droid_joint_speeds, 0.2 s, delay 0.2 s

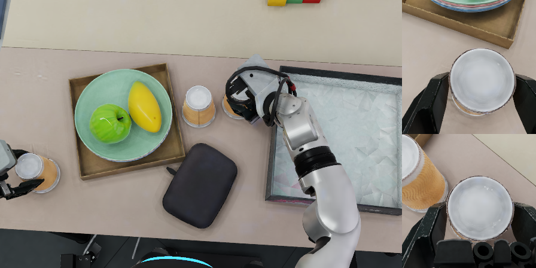R joints -77 -39 60 44 54 29 31, 432 -80 63, 50 51 -70, 71 -70 -1, 56. L joints -39 94 -68 33 -70 -20 -66, 257 300 64, 42 -60 -68, -81 -58 1, 55. Camera 76 -23 911, 30 2 -95, 6 -100 0

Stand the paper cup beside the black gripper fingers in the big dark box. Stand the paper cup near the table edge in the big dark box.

[-0.29, -0.22, -0.05, -0.26, 0.13, 0.41, 0.03, 0.34, -0.24, 0.35, 0.14, -0.23, -0.03, 0.35, -0.21, 0.33]
